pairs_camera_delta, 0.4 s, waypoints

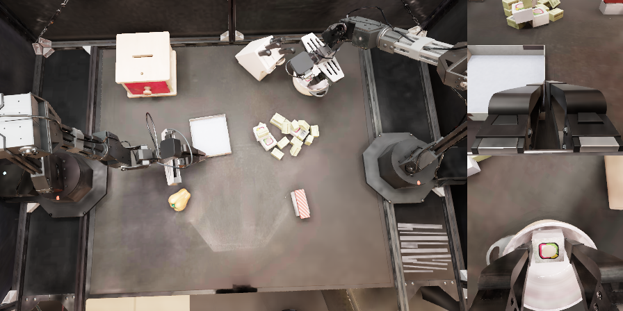R 214 -229 937, -26 33 91, -54 -83 15, 36. L -90 1 911, 89 -4 45, 15 96 -22, 1. Camera 917, 0 -22 -98

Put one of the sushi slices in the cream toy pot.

R: position x=+1 y=+2 z=+11 rotation rx=-1.0 ry=+0.8 rz=-0.2 grip=-11 | L: position x=+0 y=+0 z=+0 grip=-1
